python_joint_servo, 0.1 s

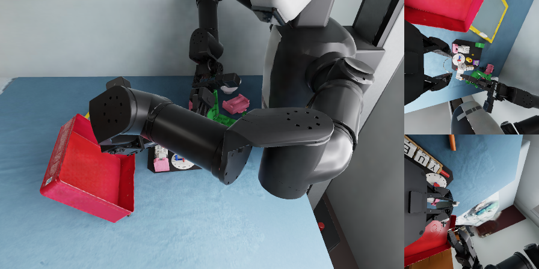R joints -117 -38 138 -134 -24 6 -13, 333 94 151, 20 86 -47, 52 31 79, 18. L joints 71 121 76 -96 59 42 -77, 417 177 210, -29 -63 -72, -92 -3 39, 51. Camera 315 703 724, -1 -73 -68, -100 1 0
right.servo_j([-2.049, -0.670, 2.403, -2.336, -0.414, 0.100, -0.221])
right.gripper.move(0.018)
left.servo_j([1.237, 2.106, 1.329, -1.683, 1.024, 0.733, -1.344])
left.gripper.move(0.051)

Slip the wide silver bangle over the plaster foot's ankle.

right.gripper.move(0.000)
left.servo_j([1.238, 2.114, 1.329, -1.674, 1.025, 0.733, -1.347])
left.gripper.move(0.040)
